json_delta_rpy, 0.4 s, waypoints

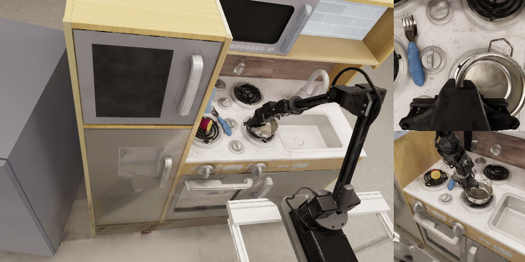R 347 35 48, 40 4 -92, 11 -99 0, 10. Camera -188 505 767, 56 -29 -78, -19 -96 22

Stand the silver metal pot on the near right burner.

{"arm": {"position": {"x": 0.0, "y": 0.5, "z": 0.0}, "rotation": {"roll": 0.2, "pitch": -0.1, "yaw": -0.6}, "grip": 0.99}}
